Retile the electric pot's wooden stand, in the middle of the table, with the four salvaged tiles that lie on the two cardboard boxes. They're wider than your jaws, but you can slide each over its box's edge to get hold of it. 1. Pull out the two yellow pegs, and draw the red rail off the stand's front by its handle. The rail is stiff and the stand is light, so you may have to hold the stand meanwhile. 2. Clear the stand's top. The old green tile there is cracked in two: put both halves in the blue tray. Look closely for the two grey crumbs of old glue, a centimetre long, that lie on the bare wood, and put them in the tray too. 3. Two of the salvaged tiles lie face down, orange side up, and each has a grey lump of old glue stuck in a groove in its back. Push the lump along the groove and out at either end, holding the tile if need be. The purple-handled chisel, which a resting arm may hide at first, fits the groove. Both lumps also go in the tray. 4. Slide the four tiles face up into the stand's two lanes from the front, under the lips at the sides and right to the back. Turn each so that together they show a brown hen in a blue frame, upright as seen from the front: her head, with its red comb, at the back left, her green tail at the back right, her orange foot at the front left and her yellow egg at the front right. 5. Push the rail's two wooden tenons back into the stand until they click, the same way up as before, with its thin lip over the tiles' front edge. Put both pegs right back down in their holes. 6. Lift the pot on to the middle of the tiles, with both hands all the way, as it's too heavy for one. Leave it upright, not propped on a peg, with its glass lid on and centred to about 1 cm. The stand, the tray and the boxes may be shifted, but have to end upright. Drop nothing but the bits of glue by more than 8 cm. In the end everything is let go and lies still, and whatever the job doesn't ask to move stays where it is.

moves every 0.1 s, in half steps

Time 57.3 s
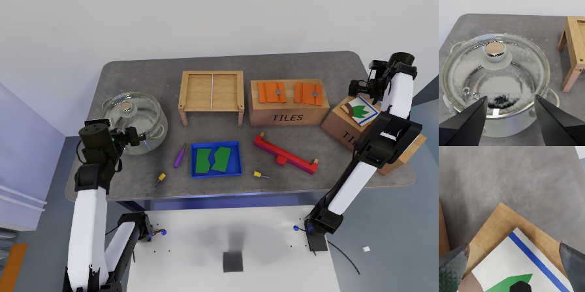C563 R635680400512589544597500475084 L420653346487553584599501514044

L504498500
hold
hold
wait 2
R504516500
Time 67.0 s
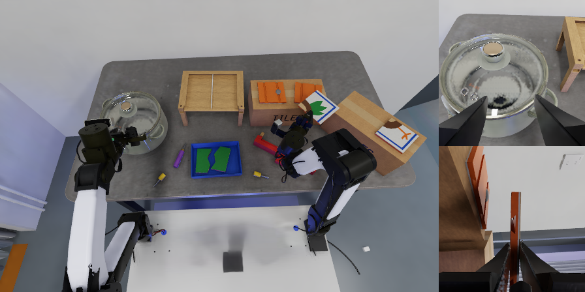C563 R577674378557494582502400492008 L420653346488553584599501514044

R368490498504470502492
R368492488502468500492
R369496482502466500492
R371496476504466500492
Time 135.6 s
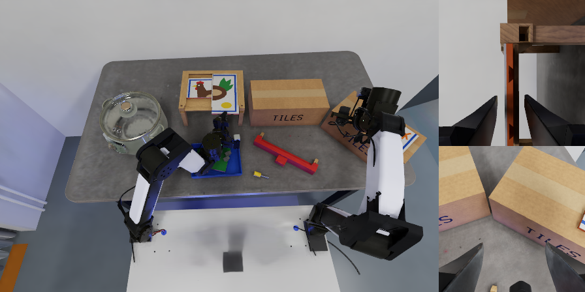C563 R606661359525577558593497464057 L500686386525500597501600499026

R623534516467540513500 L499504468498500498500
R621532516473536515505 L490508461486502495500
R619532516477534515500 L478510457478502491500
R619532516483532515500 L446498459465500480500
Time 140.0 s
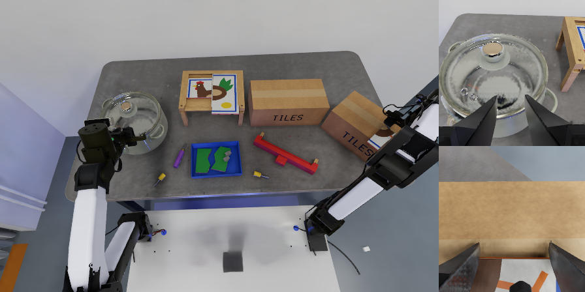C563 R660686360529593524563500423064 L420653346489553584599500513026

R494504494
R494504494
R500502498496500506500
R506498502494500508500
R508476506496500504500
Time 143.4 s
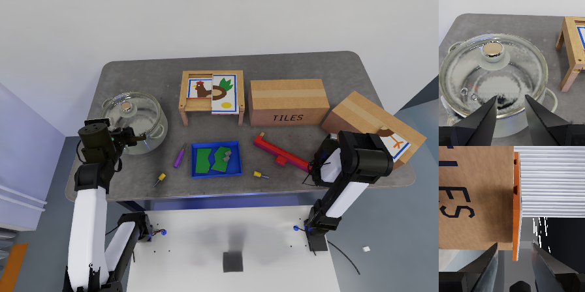C563 R632685341599501517501400499029 L420653346489553584599500513026

R506496494
R500494500
hold
hold
hold
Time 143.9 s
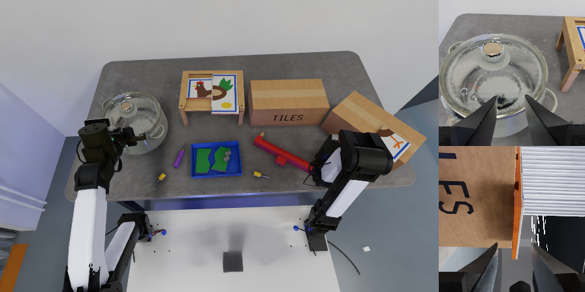C563 R633685340599500515500400500029 L420653346489553584599500513026

hold
hold
hold
R514498503
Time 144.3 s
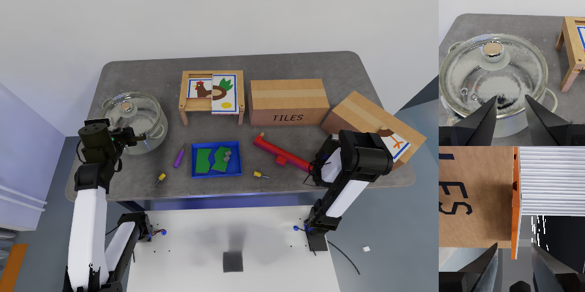C563 R633685340599500515500400499029 L420653346489553584599500513026

R526498505
R530498507
R522500507
R518502505
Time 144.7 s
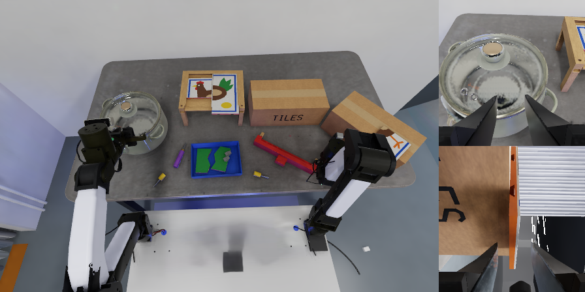C563 R638684342599500516500400499029 L420653346489553584599500513026

R516502503
R516502503
R516504505
R516504505
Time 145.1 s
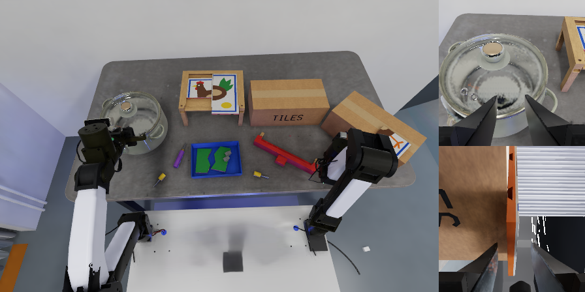C563 R640684342599500516500400498029 L420653346489553584599500513026

R514504503
R508504500
R502504502
R500504502500500500470
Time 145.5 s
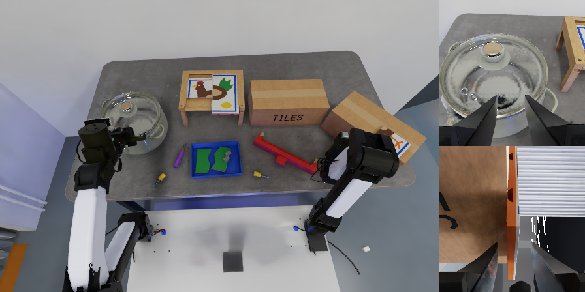C563 R642684342599500516500400499029 L420653346489553584599500513026

R502504500500500500470
R502502500500500500485
R500500500500500500492
R500500500500500500492
R500500500500500500492
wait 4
R494478500504498500492 L529496521513504475500
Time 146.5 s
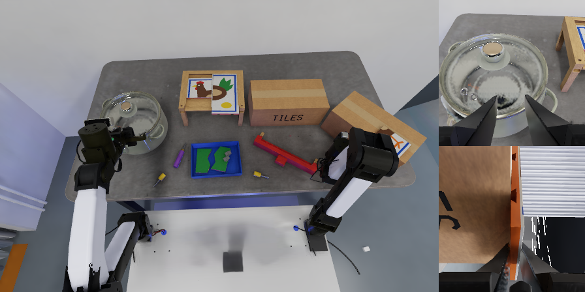C563 R642684342599500516500400499008 L421653347490552585599498513026

R490454500508494502492 L558490541528508451500
R457448520532476507492 L590502548533516429500
R426458541550460510492 L604514547530520419500
R409472554559448519492 L612518541522526413500
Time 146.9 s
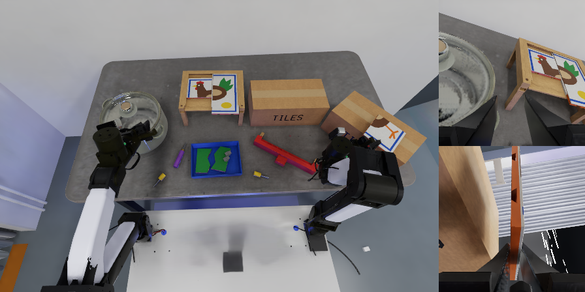C563 R632676347594500533507403478008 L437656355518536591590456500026

R405476554563446523492 L612514535516528413500
R404482552561444531492 L615516525508532412500
R402482550558442537492 L613516515502534414500
R400486545554442543492 L614518505494536418505
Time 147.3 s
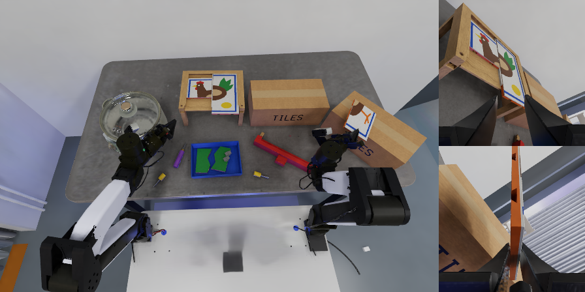C563 R616673356579498561534418454008 L456663359547519586559420486026

R398492543548440546492 L612520497488536419505
R396494537542442552492 L603528491479534429500
R394494533537442558492 L591534488475532437500
R395498527531442562492 L571536487476526455500
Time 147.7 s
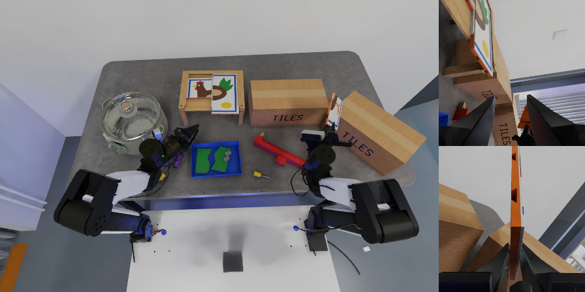C563 R593672365547499589578452459008 L478672358571504570512401494030

R395500523527442563492 L555532487480520467500
R393498517521444567492 L528516491489510481500
R391494513517444569492 L510504496496504492500
R393494509511446571492
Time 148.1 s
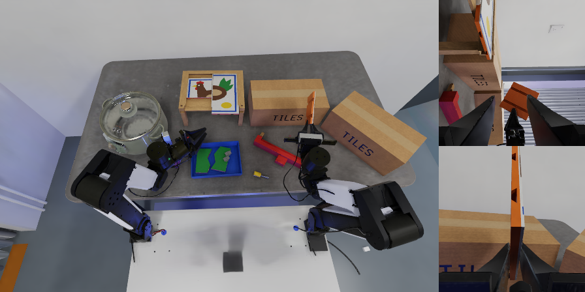C563 R573673368512501599599494488008 L483675357575500566500400500030

R394494505507446572492 L500504498
R394490503501446574492 L500504496
R394486499497448574492 L500504496
R396486495491448572492 L500504498
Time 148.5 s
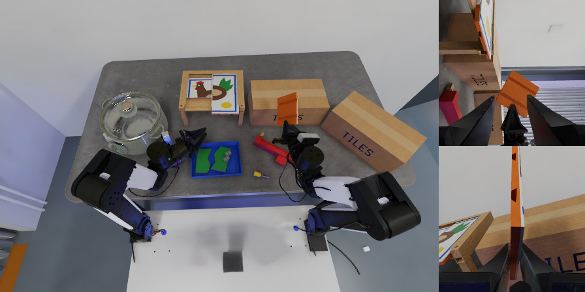C563 R552674368478502597590539520008 L483675357575500566500400500030

R396488491485448569492
R396486489479448567492
R399488485475448565492
R401492483467448563492
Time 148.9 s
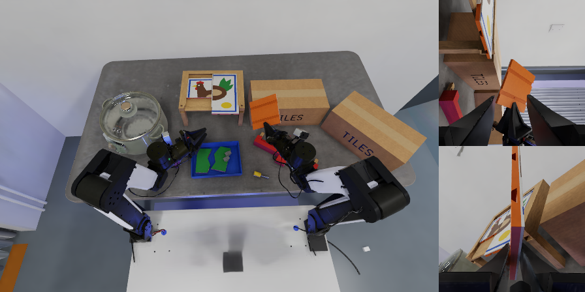C563 R533675366447502584556576533008 L483675357576500565500400500030

R399492481463448560492
R399494479457448554492
R403496477454450548492
R411496480456454540492
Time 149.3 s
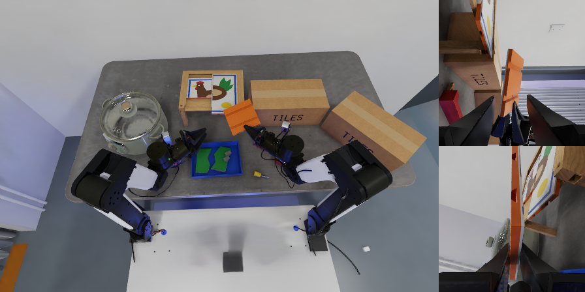C563 R514675362422502562517597518008 L483675357576500565500400500030

R417498482456456532492
R434496489467466524492
R450496492477474517492
R474496495490488510492
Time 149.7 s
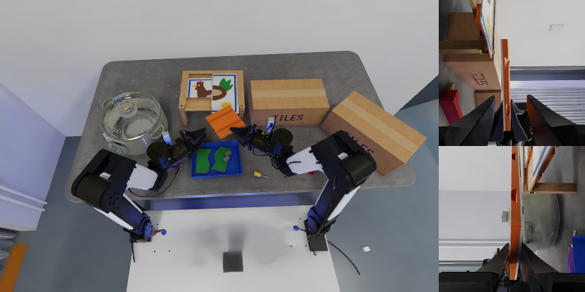C563 R503676360411502545501600497008 L483675357576500565500400500030

R490490498500496504492
R498490500
R498490502506500500492
R498490502506500500492
R498490502506500500492
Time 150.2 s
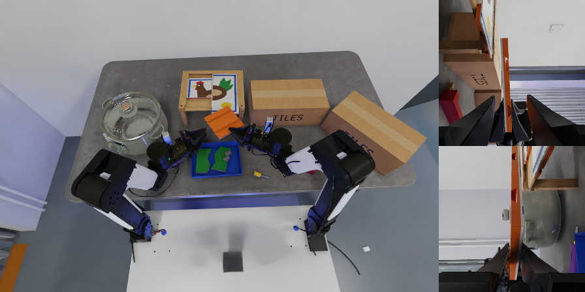C563 R502676360410502545500600496008 L483675357576500565500400500030

R498492500506500500492
R500492500
R500494500
R500496500
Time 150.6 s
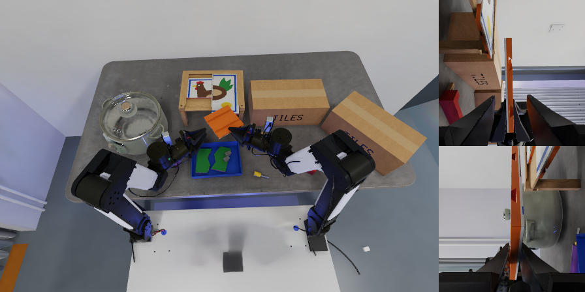C563 R502675360410501544500600498008 L483675357576500565500400500030

hold
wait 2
L512500511
L521500519500502500500
L517500519
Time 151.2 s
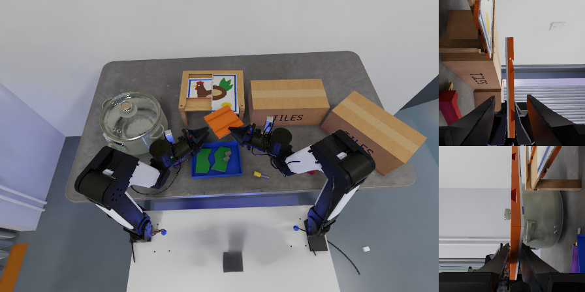C563 R502675360410501544500600498008 L486675358577500564500400500030

L513502517
L515500517
L515498517
L509500512
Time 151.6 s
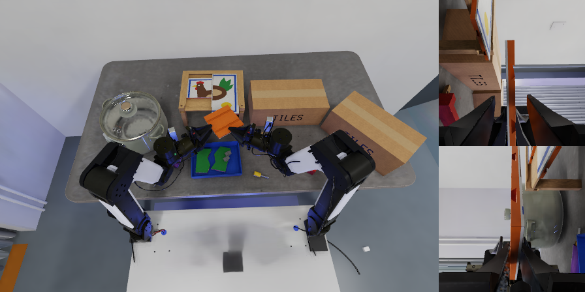C563 R502675360410501544500600498008 L489675361577500564500400500030

L510500510
L511500513
L511500513
L511502513
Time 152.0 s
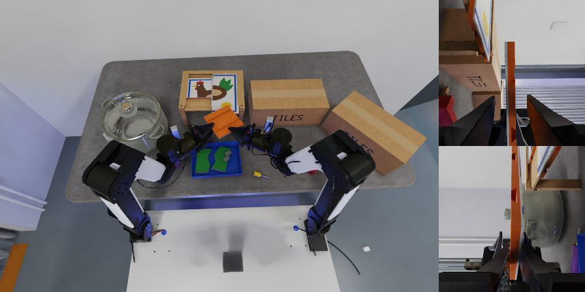C563 R502675360410501544500600498008 L491675363577500564500400500030

L508502508
L502502506
L500500504498500500470
L500500504498500500470
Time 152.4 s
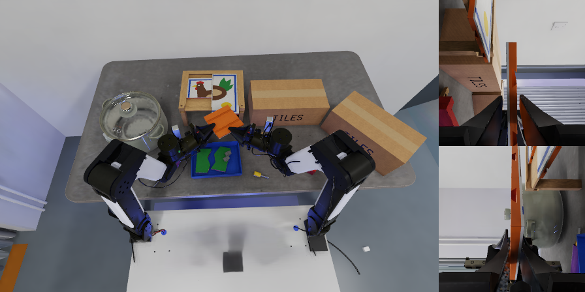C563 R502675360410501544500600498008 L491675364577501564500400501016

L500500504500498500484
L500500502500498500493
L500500502500500500493
L500500502500500500493
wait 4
R500500500500500500522
R500498500500500500522
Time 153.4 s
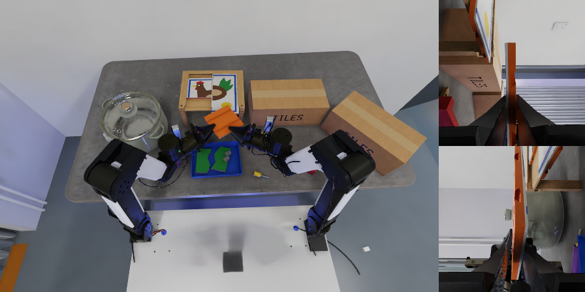C563 R502674360410500545499600499020 L491676364577501564500400502008

R500502500500500500516
R500510500 L500494500
R500510500 L500494500
R500510500 L500494500
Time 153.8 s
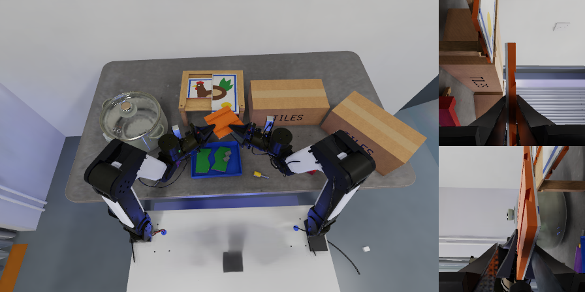C563 R502674360410499545499600500029 L491676364577502564501400502008

R500508500 L500494500
R500506500 L500494500
R500504500
R525518487496500494500
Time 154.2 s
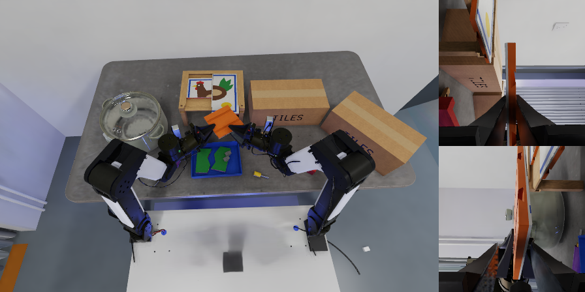C563 R502675360410501544500600498029 L491676364577501564500400501008

R549532476497500488500
R583518486509512472500
R602500499522522459500
R614488513533532443500 L492496500523490517493
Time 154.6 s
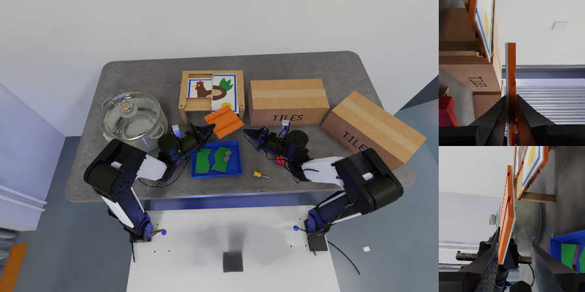C563 R518676358416513553518598506029 L491675364576501565502400499008

R617482519535536432500 L484494499544482536493
R621478516534536423500 L480498489560480551493
R622478512530534419500 L481502483563478559493
R624474502522530417500 L481504479563478563493
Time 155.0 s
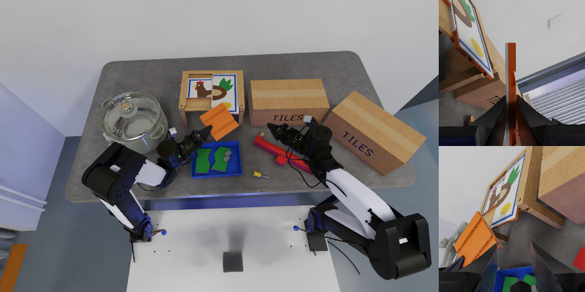C563 R541670361441531575562576517029 L488675362568498573533411468008

R626468494516528415500 L479500481561476565493
R627460482508526414500 L479504481559476569493
R625456474502524414500 L479506479557476571493
R614456469498520422500 L477510481553474573493
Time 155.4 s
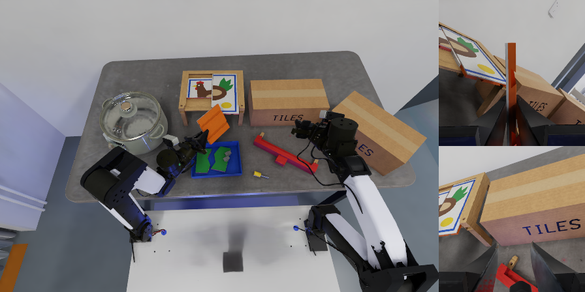C563 R562662359472547584592539509029 L484676359559497580565443450008

R602458469495518430500 L475508483551474572493
R577464474496514448500 L475508487547474576493
R559466481498512462500 L474510489542474578493
R531478489499506480500 L476514493538472582493
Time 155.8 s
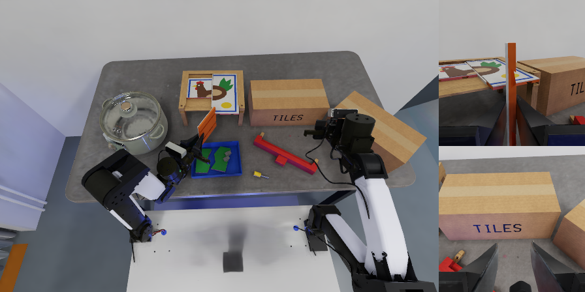C563 R578655355499554584600503499029 L479677356546496589589502454008

R514486495500502492500 L478512495536472582493
R504492496 L478514499530474583493
R502490498 L480514503526474585493
R502490500 L482516505524474587493
